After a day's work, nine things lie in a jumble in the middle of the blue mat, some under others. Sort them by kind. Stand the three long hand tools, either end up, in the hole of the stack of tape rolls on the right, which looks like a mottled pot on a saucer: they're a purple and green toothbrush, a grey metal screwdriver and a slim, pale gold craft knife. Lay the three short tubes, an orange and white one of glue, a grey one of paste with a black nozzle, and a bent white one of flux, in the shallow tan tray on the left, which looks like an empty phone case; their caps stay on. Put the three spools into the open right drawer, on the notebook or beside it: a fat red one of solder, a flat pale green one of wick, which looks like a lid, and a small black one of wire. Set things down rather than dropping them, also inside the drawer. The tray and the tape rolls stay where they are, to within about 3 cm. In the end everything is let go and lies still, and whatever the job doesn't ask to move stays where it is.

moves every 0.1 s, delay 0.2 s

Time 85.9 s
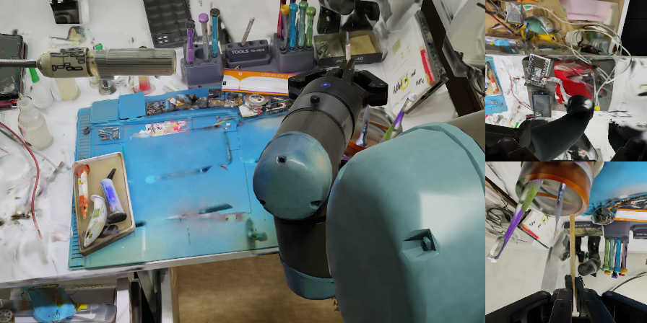C554 R530664408530537588405514527005 L357611327495588548401500488087

R502501498
hold
hold
hold
hold
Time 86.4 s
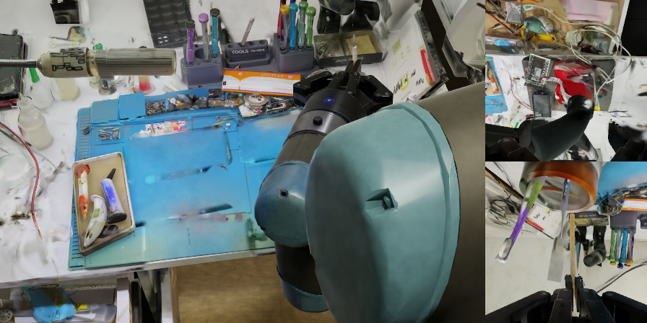C554 R532663407532529590405513529005 L357611327495588548401500488087

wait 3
R500505500
R500510500
R500513500
R500513500
R500513500
R500514500
R500514500
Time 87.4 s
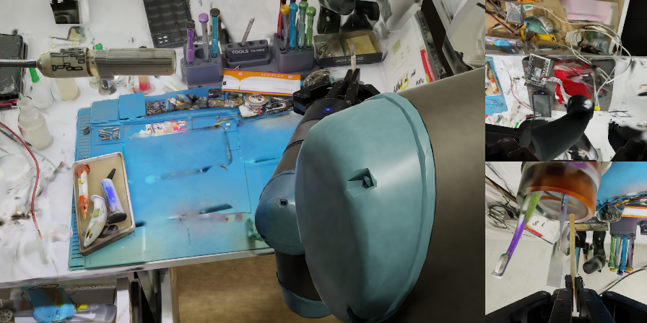C554 R532668407532529590405513529005 L357611327495588548401500488087

R500513500
R500513500
R500513500
R499513501
R499512501
